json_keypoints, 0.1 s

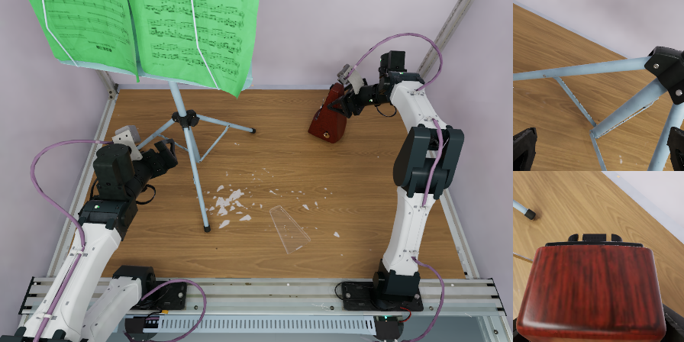R 552 -226 149, 41 67 -62, 83 -55 -5, 60. L 317 276 219, 91 -12 -41, 9 -89 45, 89. Camera -110 18 847, 50 0 -86, 1 -100 0
{"right": {"points": [503.4, -306.5, 223.7, 519.1, -204.3, 150.9, 585.4, -248.2, 147.1]}, "left": {"points": [208.6, 290.0, 267.7, 322.1, 227.6, 243.2, 312.2, 324.7, 193.9]}}

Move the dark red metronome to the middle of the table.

{"right": {"points": [502.0, -305.8, 242.3, 523.6, -203.5, 174.0, 582.5, -240.2, 172.9]}, "left": {"points": [208.6, 290.0, 267.8, 322.2, 227.6, 243.4, 312.2, 324.7, 194.0]}}
